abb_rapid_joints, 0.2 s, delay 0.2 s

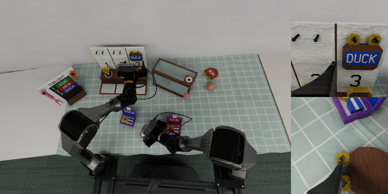R joints 75 110 -39 39 -22 -23, 165 63 19, 40 53 -75, 80 -60 0, 85. L joints -30 105 -53 -44 -45 29, 471 131 197, 98 -5 -20, -5 -100 1, 86. Camera 0 0 850, 39 10 -91, 2 -100 -9
T_ROB_R: MoveAbsJ [75.3,110.1,-39.2,39.1,-22.3,-22.8], vmax, fine, tool0;
T_ROB_R: g_MoveTo 84.9;
T_ROB_L: MoveAbsJ [-29.7,105.0,-53.3,-44.1,-44.8,29.4], vmax, fine, tool0;
T_ROB_L: g_MoveTo 86.1;

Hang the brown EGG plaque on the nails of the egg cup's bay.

T_ROB_R: MoveAbsJ [75.4,110.3,-39.4,39.9,-22.5,-23.2], vmax, fine, tool0;
T_ROB_R: g_MoveTo 45.0;
T_ROB_L: g_MoveTo 86.0;
